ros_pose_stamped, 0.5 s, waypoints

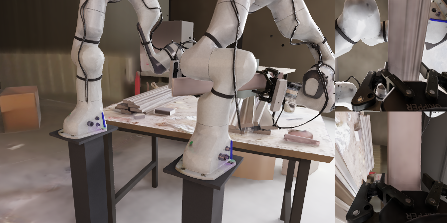R 420 -332 236, 27 95 13, -7 -11 99, 88. L 191 -190 234, -59 -80 -13, 7 11 -99, 75. Camera -807 -624 425, 82 51 -27, 53 -85 1
right_pose: {position: {x: 0.4202, y: -0.3317, z: 0.2365}, orientation: {x: 0.079, y: 0.657, z: 0.741, w: 0.117}}
right_gripper: {position: 0.0878}
left_pose: {position: {x: 0.1908, y: -0.1901, z: 0.2343}, orientation: {x: -0.231, y: -0.715, z: 0.627, w: 0.207}}
left_gripper: {position: 0.0746}

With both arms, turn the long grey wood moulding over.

right_pose: {position: {x: 0.4202, y: -0.3317, z: 0.2345}, orientation: {x: 0.077, y: 0.657, z: 0.742, w: 0.114}}
right_gripper: {position: 0.0484}
left_pose: {position: {x: 0.1911, y: -0.1905, z: 0.2345}, orientation: {x: -0.230, y: -0.716, z: 0.626, w: 0.206}}
left_gripper: {position: 0.0340}
